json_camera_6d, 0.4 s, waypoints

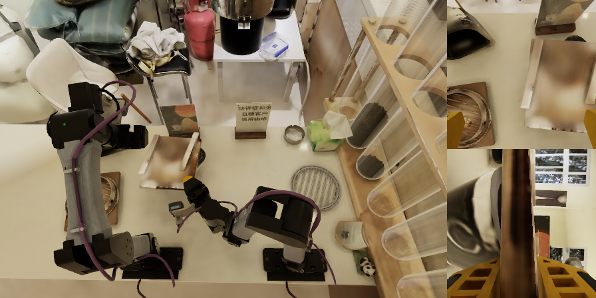R -119 108 848, -59 -64 49, -8 -56 -82, 21. L -281 -31 729, 2 4 100, 100 1 -2, 93. Camera 905, -2 -52 -86
{"right": {"position": [-0.119, 0.108, 0.848], "rotation": [-0.804, 0.526, -0.279, -0.082, -0.561, -0.824], "gripper": 0.021}, "left": {"position": [-0.281, -0.031, 0.729], "rotation": [0.006, -0.999, 0.039, 1.000, 0.006, -0.021], "gripper": 0.093}}

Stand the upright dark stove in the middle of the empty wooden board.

{"right": {"position": [-0.116, 0.085, 0.810], "rotation": [-0.807, 0.505, -0.307, -0.028, -0.552, -0.834], "gripper": 0.000}, "left": {"position": [-0.281, -0.031, 0.729], "rotation": [0.006, -0.999, 0.039, 1.000, 0.005, -0.022], "gripper": 0.093}}
